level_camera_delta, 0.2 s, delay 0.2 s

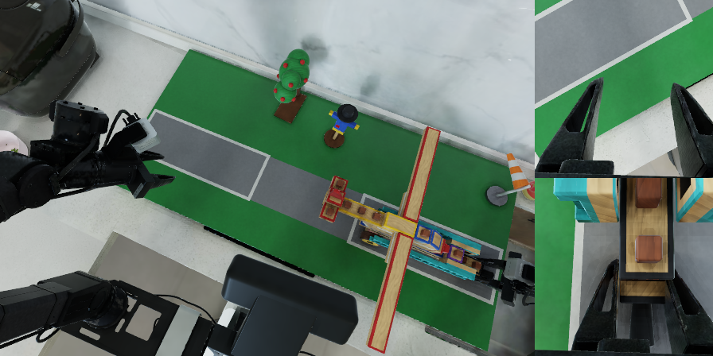R 481 696 -10, -65 70 29, 40 -1 92, 31. L -209 538 184, 49 82 30, 59 -6 -80, 49. Camera 740, 0 96 29, 100 0 0

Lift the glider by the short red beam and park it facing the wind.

R500500500500500500519 L500500500500500500501
